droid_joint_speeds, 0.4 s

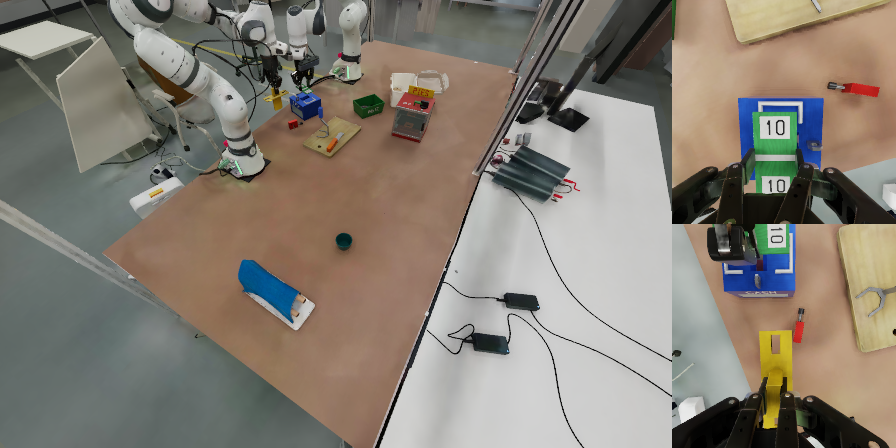R joints 64 -35 36 -157 26 125 8, -62 -176 212, 0 -1 -100, 95 -31 0, 17. L joints 5 -31 -99 -132 -42 128 -46, -31 22 147, 0 1 -100, -33 -95 -1, 49. Camera 882 -1151 891, -31 49 -81, 86 51 -2

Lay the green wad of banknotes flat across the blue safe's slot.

[0.00, 0.00, 0.00, 0.00, 0.00, 0.00, 0.00, 1.00, 0.06, -0.03, -0.07, 0.00, -0.05, 0.03, 0.03, 0.55]
